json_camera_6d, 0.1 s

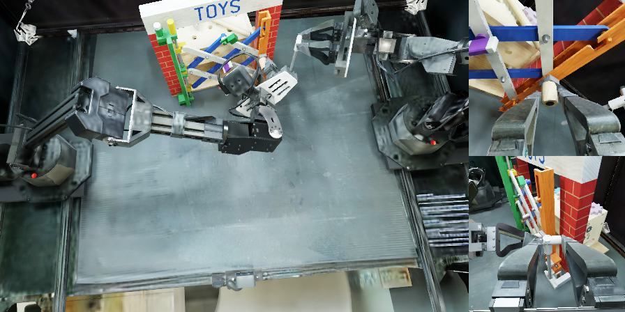R 149 -256 722, -95 -18 24, 26 -90 36, 22. L 72 -217 779, -1 -84 54, 67 -41 -62, 19. Camera 818, -1 -32 -95
{"right": {"position": [0.149, -0.256, 0.722], "rotation": [-0.151, -0.403, -0.902, 0.260, -0.897, 0.357], "gripper": 0.022}, "left": {"position": [0.072, -0.217, 0.779], "rotation": [-0.743, -0.357, -0.567, 0.669, -0.410, -0.619], "gripper": 0.019}}

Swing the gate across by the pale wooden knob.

{"right": {"position": [0.150, -0.256, 0.722], "rotation": [-0.151, -0.404, -0.902, 0.261, -0.897, 0.357], "gripper": 0.011}, "left": {"position": [0.072, -0.220, 0.778], "rotation": [-0.740, -0.359, -0.569, 0.673, -0.407, -0.618], "gripper": 0.007}}
